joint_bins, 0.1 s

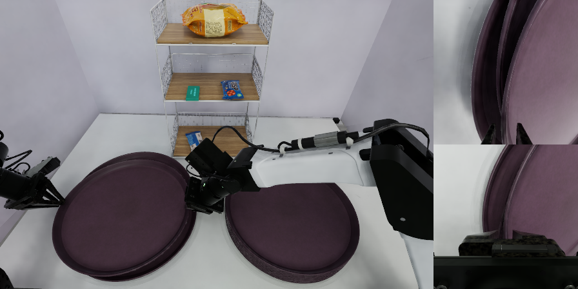R joints 59 125 91 -23 -7 63, 253 74 66, 16 53 -83, -1 85 53, 20. L joints 28 92 50 -53 32 25, 249 430 79, 18 -49 -85, 1 -87 50, 19. Camera -84 5 589, 75 0 -66, 1 -100 1

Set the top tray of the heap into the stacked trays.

128 128 128 128 128 128 37 128 128 128 129 128 128 39
